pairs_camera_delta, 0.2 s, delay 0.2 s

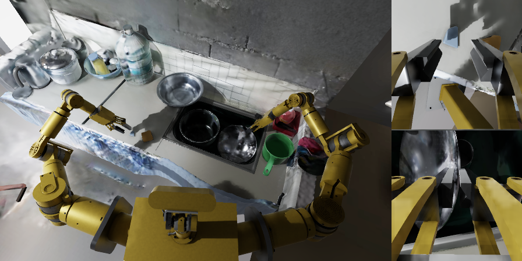R 322 -5 1349, -36 36 86, 60 -62 51, 6. L -411 -6 1317, 45 40 80, 87 -38 -30, 38. Camera 1330, 1 -54 -84

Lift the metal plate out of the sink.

R: position x=-6 y=+1 z=-24 rotation rx=+0.1 ry=-0.3 rz=+0.2 grip=-6 | L: position x=+0 y=+0 z=+0 grip=+2
